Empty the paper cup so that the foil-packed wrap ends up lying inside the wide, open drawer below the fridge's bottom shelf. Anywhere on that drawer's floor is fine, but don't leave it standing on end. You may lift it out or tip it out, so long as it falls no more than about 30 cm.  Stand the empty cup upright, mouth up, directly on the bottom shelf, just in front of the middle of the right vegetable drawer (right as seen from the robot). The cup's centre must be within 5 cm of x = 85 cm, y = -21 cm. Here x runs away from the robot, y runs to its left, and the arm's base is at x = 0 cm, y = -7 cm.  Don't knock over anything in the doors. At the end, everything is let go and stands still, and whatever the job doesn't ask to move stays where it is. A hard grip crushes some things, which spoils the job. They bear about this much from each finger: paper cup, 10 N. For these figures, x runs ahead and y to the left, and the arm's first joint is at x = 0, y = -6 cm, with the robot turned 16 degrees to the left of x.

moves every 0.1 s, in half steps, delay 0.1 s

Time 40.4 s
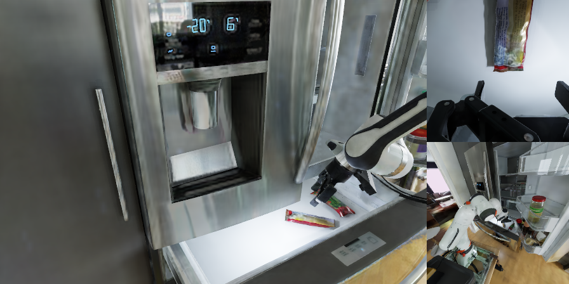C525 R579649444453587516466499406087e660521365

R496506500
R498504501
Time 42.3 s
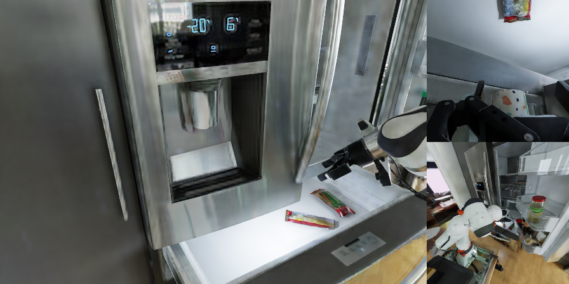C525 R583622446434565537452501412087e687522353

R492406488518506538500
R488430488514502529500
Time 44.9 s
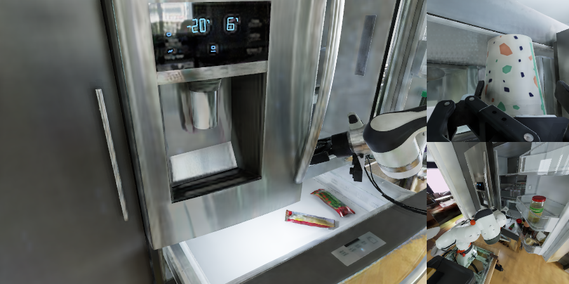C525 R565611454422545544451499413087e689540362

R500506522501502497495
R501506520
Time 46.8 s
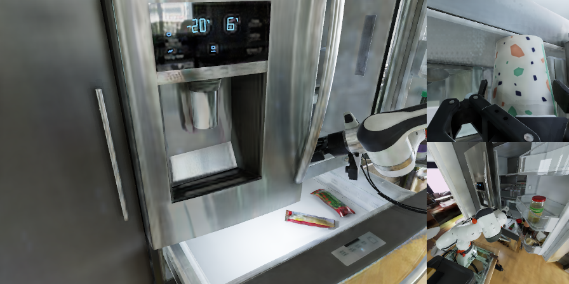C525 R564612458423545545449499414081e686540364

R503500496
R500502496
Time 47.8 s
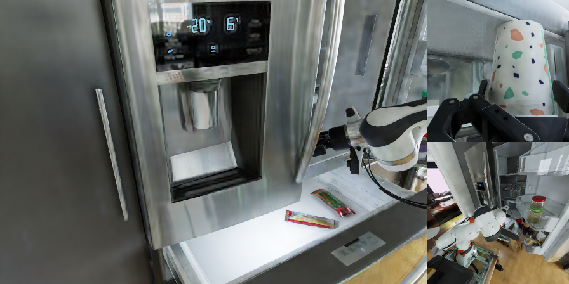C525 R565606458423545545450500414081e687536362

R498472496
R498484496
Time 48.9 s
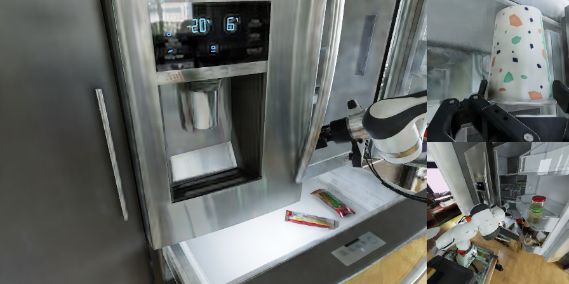C525 R565601457423546545449499414081e686532360

hold
hold
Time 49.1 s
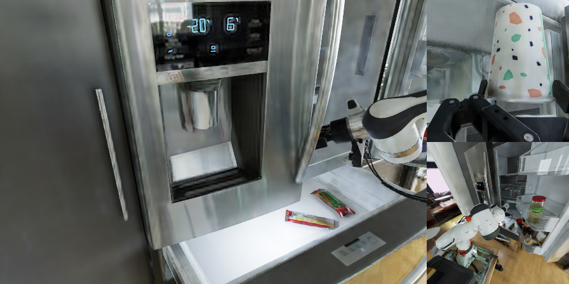C525 R565601457423546545449499414081e686532360

R500510500
R498516501502502504500
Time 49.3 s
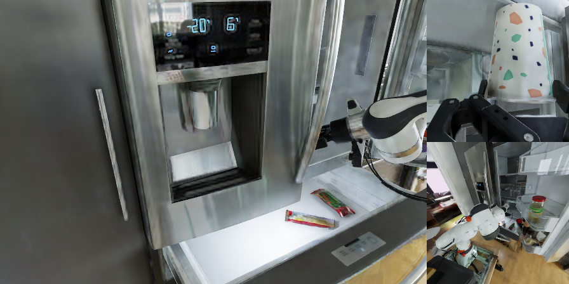C525 R565601457423546545450500414081e686532360

R498524501503502505500
R499532503503504507500
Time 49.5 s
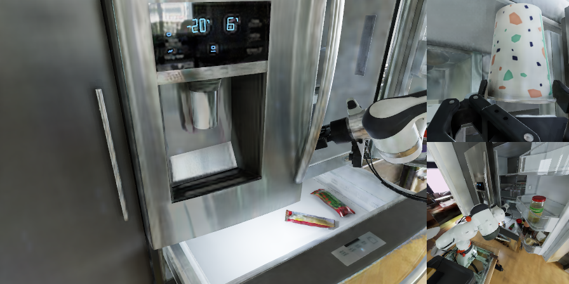C525 R565602457423546544450500413081e687532360

R500534504506506508500
R496534506507506510500
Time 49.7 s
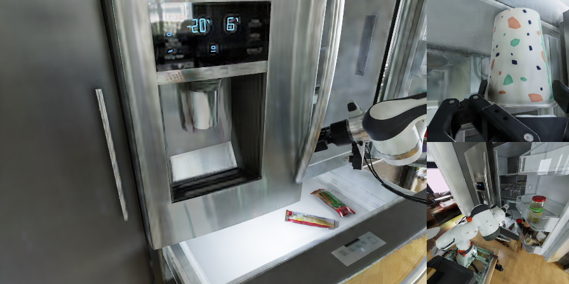C525 R565603457423546544450499413081e687534361

R489530510510508511500
R482526513510508511500
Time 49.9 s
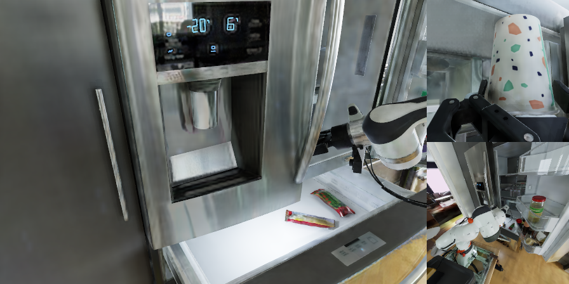C525 R566606456423544545449499414081e688536361

R478520515510508511500
R475516517510508511500
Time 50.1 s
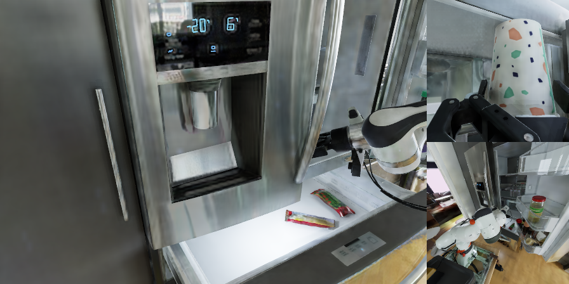C525 R565607457422543547448499414081e688539362

R481510516509506509500
R486508518508506507500
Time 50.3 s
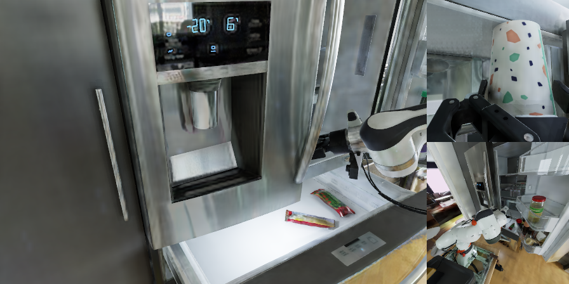C525 R564608456422541547448499415081e688541363

R491506518505504506500
R493506519504504505500
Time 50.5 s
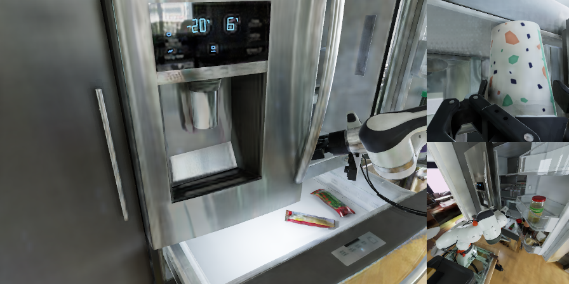C525 R563608456422540548448499415081e688543364

R493506519506504504500
R493506517505504502500
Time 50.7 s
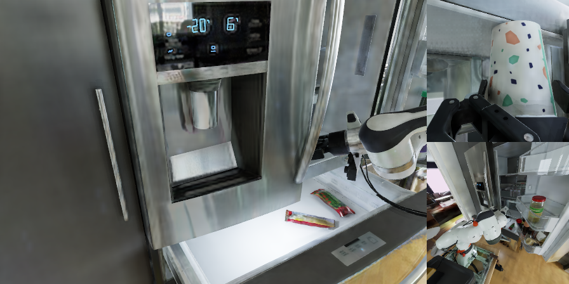C525 R563608457422539548447499415081e689543364

R494506514504504503500
R494506510
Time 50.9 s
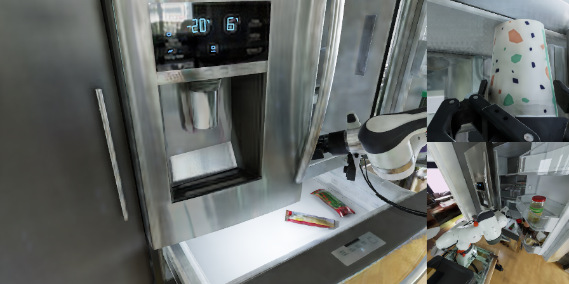C525 R563608458422538549447500415081e688544365

R496502506
hold
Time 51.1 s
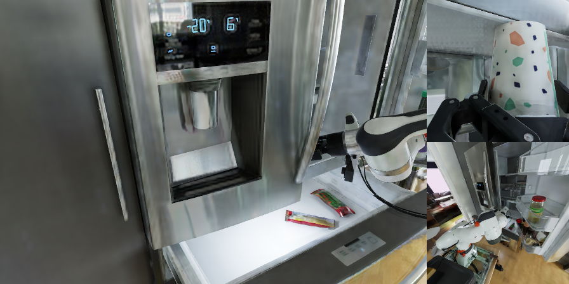C525 R562609458422538550446501416081e688546366

hold
R504498498
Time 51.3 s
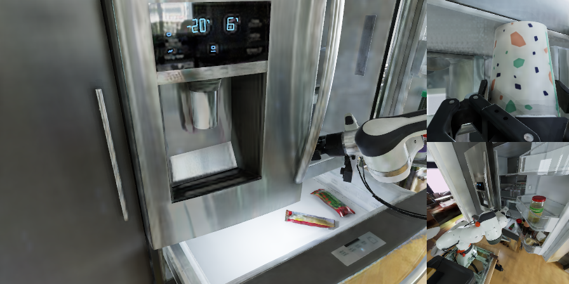C525 R562609459422537550446500416081e687546366

R503498496
R501498497
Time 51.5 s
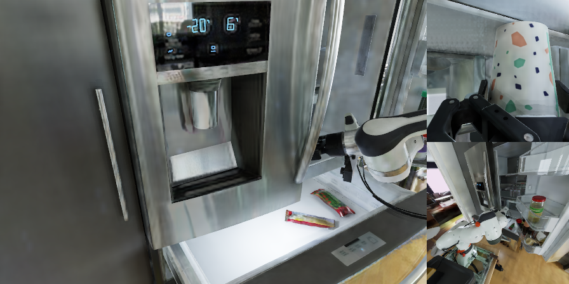C525 R562609459422537550446500416081e687547366

R501498497
R501498497
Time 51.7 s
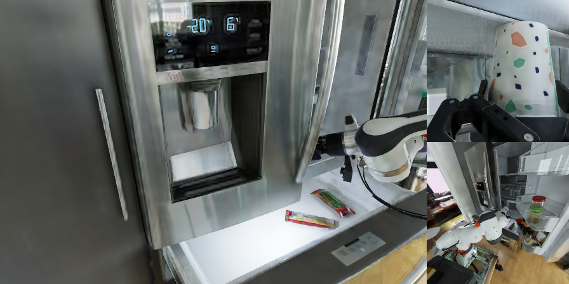C525 R562609459422537550446500416081e687547366

R501498497
R503498496
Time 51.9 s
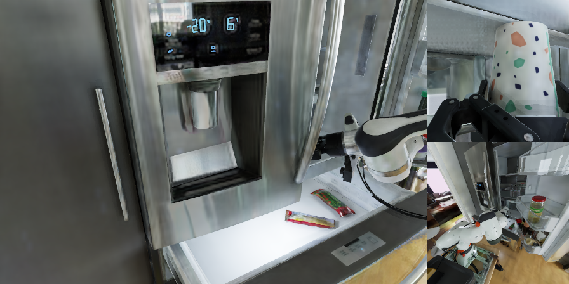C525 R562609459422537550446500416081e687546366

R503498496
R501484497
R502470499
R502454499
R503444501
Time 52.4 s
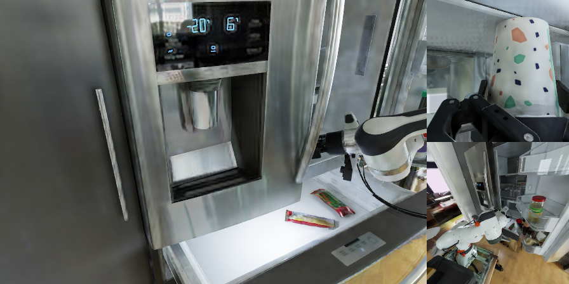C525 R562607459422537551446500416081e687545366

R505450497
R505460493
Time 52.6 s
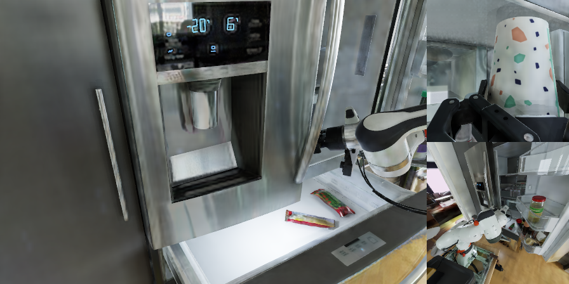C525 R562603460422536552445501417081e687543365

R504480489496496497500
R503494488495496498500
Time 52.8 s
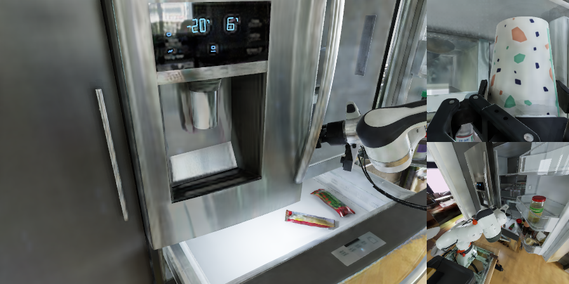C525 R562599461423535552445502417081e687541364

R502502486495496498500
R502504486493496499500
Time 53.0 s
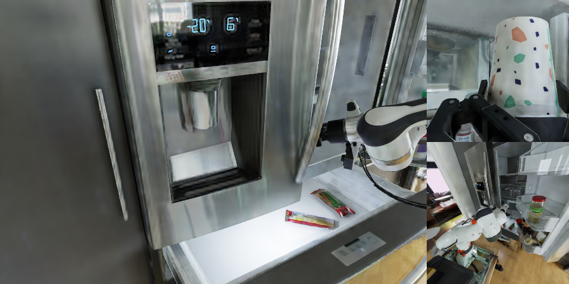C525 R562598461423535553445502417081e686540364

R502504486495496498500
R503504488495496498500
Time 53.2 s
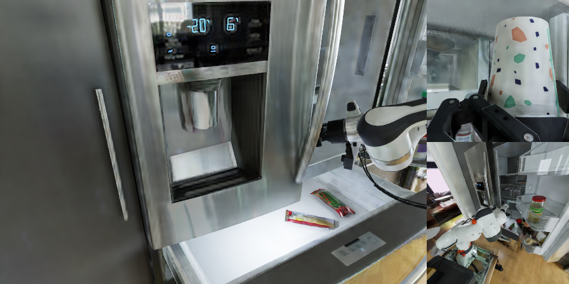C525 R562598461423536552445502417081e687539364

R502502490
R501500493
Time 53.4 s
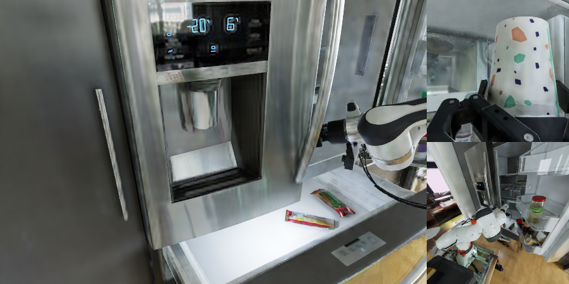C525 R562599460422537551445500416081e687539363

R500500496
hold
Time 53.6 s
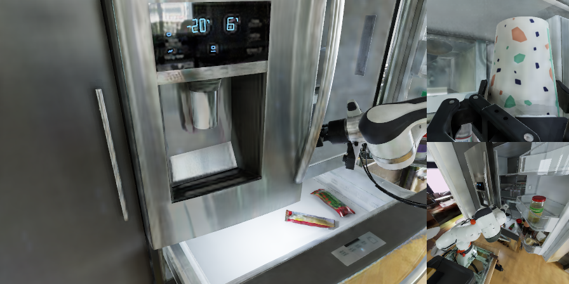C525 R563599459422537550446500416081e687538363

hold
hold
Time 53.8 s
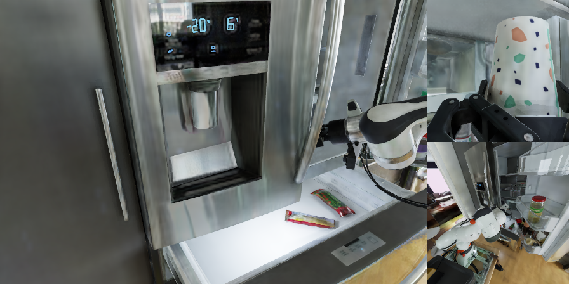C525 R563599459422538550446500416081e687538363

hold
hold
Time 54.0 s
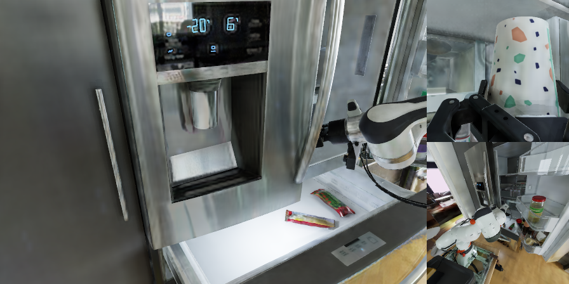C525 R563599459422538550446501416081e687538363

R510498531500508500500
R521498557500514500500
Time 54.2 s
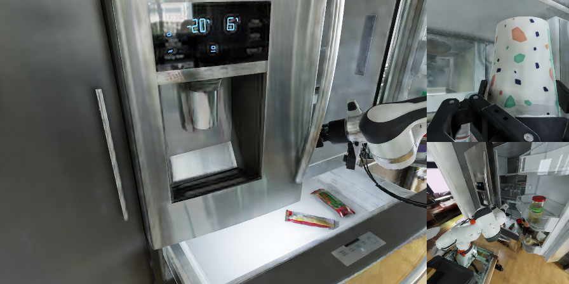C525 R563599459422538550446501416081e687538363

R534494594500524500500
R540494620500530500500
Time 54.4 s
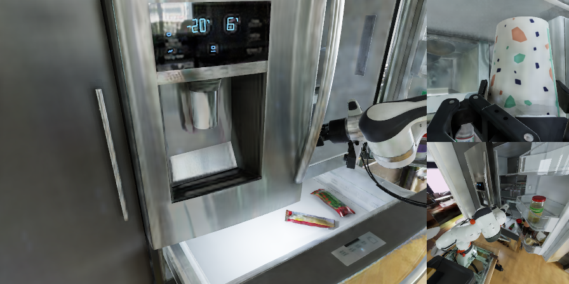C525 R565599462423538552444500417081e687538363

R542494637502534499500
R538492644503536501500
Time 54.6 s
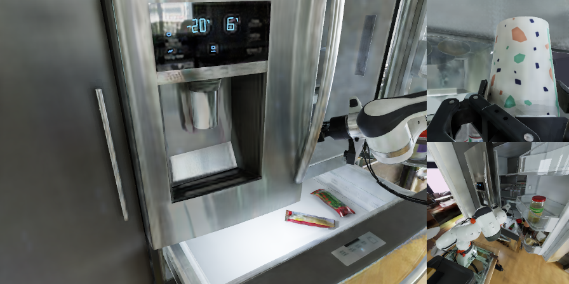C525 R568598469426538556439499421081e685538364

R535492641503538501500
R536490638503536501500
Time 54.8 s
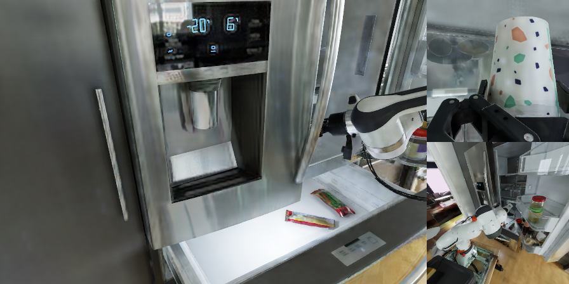C525 R572598478431538561433500425081e682538366

R533490628503534501500
R534490621503534501500
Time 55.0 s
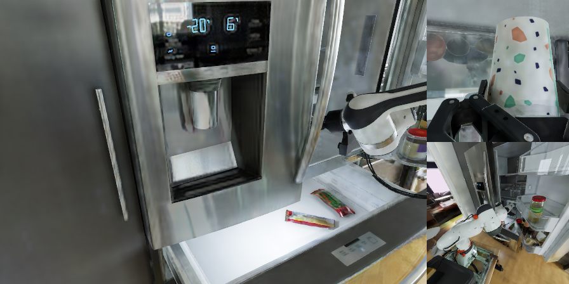C525 R574598487435538566428499430081e678538368

R531506605503530501500
R524522591503526501500
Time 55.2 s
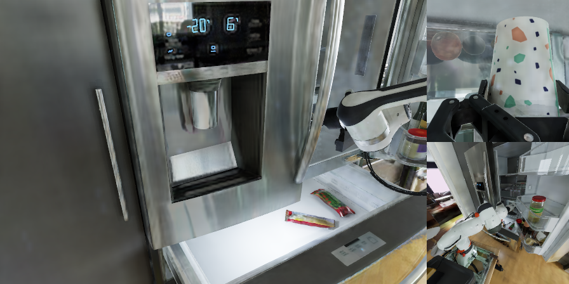C525 R577598494440538570424499435081e673538370

R515536564503520501500
R508548545503514501500
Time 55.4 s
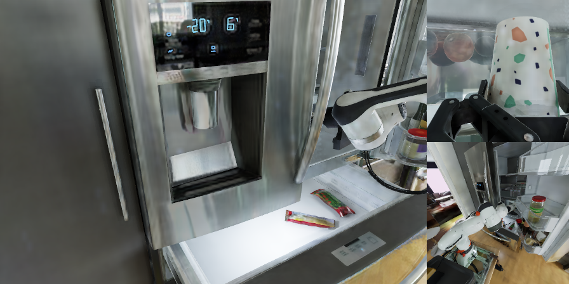C525 R579600499443539573421500439081e670539372

R502550532504510503500
R501548524504510503500
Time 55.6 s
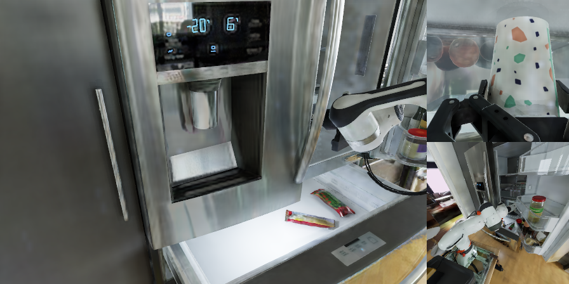C525 R580603501445540573420500440081e668541373

R500540522505508502500
R497530521507506501500
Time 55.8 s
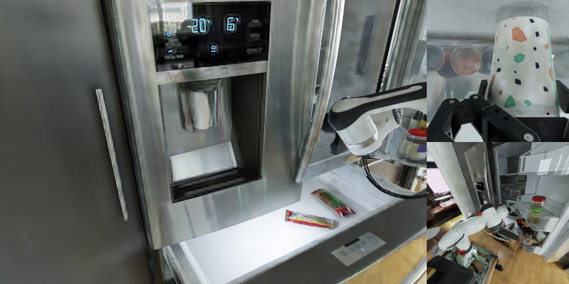C525 R580606501445540574419498441081e668543374

R496518520509506500500
R496510520509506500500
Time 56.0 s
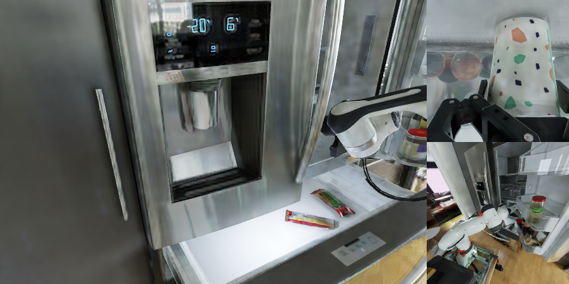C525 R580608502446540574419498441081e668544374

R496506520509506500500
R495504518509504500500
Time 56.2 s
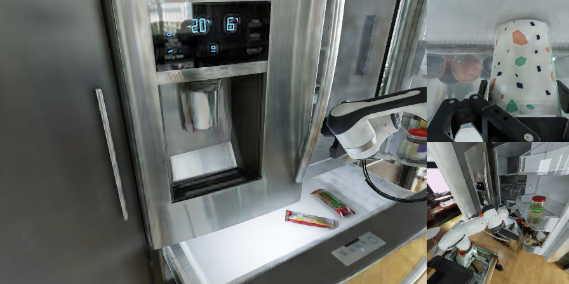C525 R580609502446540574419498442081e668545375

R495502518508504498500
R497502517506504499500
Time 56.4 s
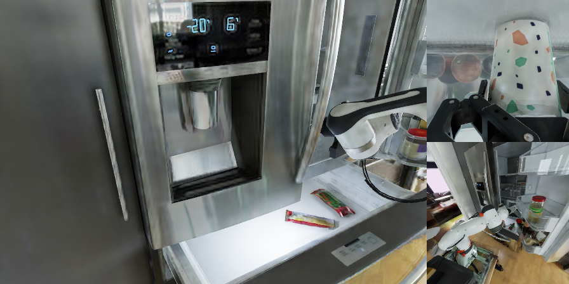C525 R580609502446539574419498442081e668546375

R496504515504504500500
R496504511
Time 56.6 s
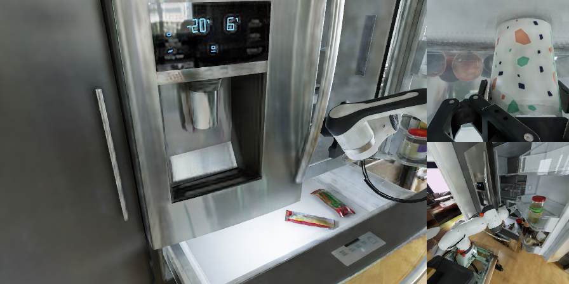C525 R580609503446538575418500442081e667546375

R499502507
hold
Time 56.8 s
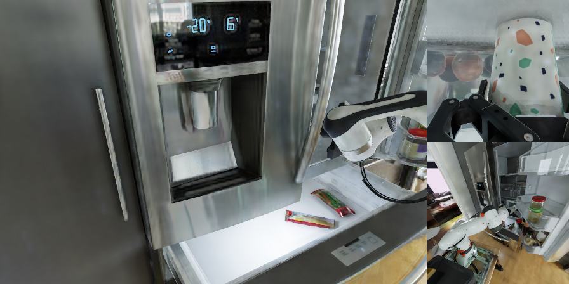C525 R579610504447538576418500443081e666548376

R504498500
R504496498
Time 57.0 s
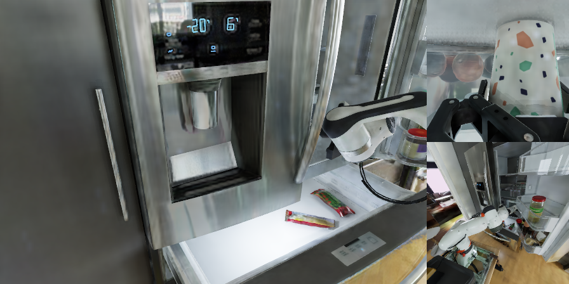C525 R579610504447537576418500443081e666548376

R503498496
R500498496
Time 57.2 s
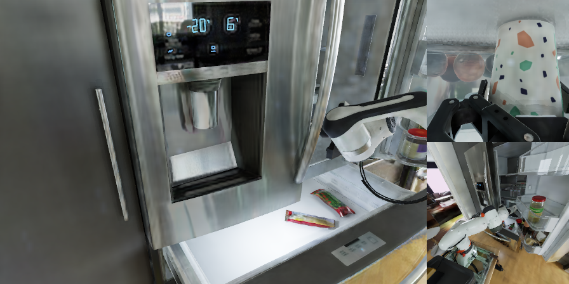C525 R580610505447537576418500443081e666548376

R500498496
R500498496
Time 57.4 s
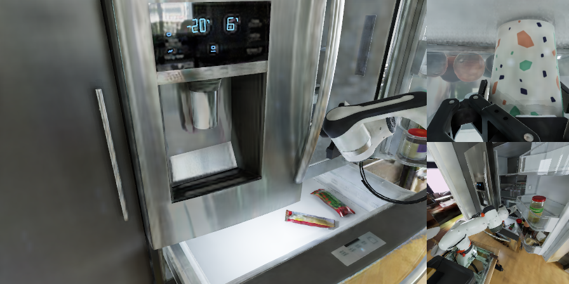C525 R580610505447537576418500443081e666548376

R500498496
R500498496
R500498496
R500498496500500500507
R500498496500500500507
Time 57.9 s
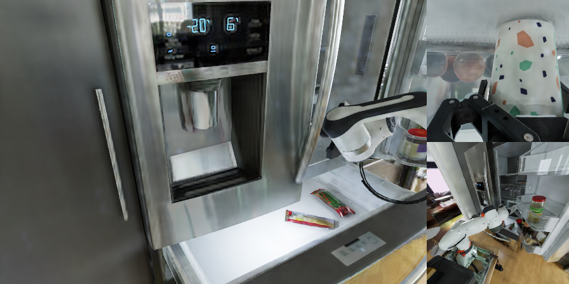C525 R580610505447537576418500443082e666548376

R500500496500500500505
R500500496
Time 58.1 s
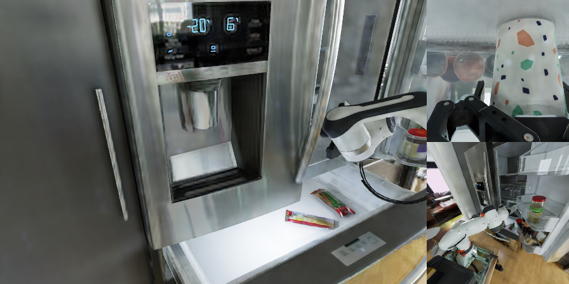C525 R580610505447537576418500443088e666548376

R502500495
R502500495
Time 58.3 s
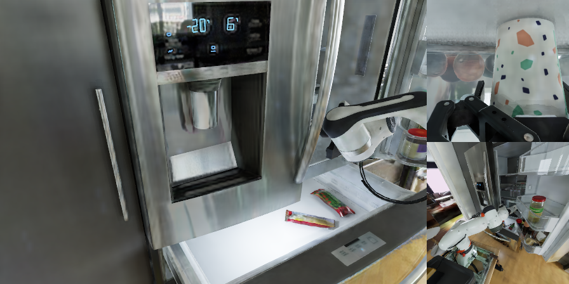C525 R579610504447537576418500443088e666548376

hold
hold
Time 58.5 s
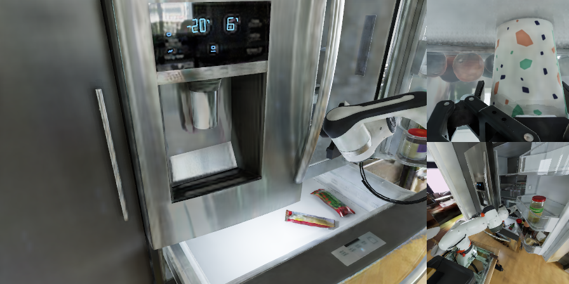C525 R579610504447537576418500443088e666548376

hold
hold
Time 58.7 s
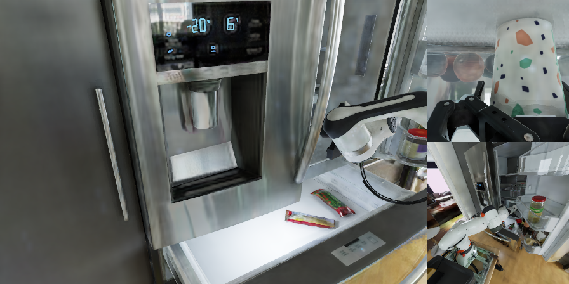C525 R580610504447537576418500443088e666548376

R510504484
R520508468
